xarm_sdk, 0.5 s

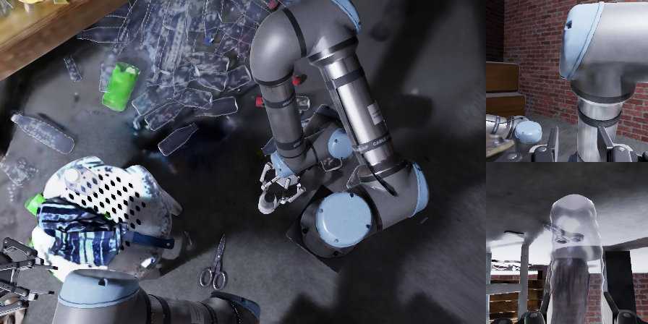R 174 -224 146, -1 93 -37, -100 -1 1, 49. L 372 215 789, -84 -53 8, -53 85 5, 40. Camera 91 15 1844, 12 -17 -98, -80 -60 0
right.set_servo_cartesian([174.5, -223.8, 145.6, 178.1, 68.2, -91.5])
right.set_gripper_position(476)
left.set_servo_cartesian([371.9, 214.9, 788.6, 33.7, -84.7, -1.5])
left.set_gripper_position(387)

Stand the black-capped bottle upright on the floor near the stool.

right.set_servo_cartesian([174.2, -223.3, 106.9, 178.2, 68.2, -91.3])
right.set_gripper_position(87)
left.set_servo_cartesian([371.9, 214.9, 788.7, 33.7, -84.7, -1.5])
left.set_gripper_position(393)
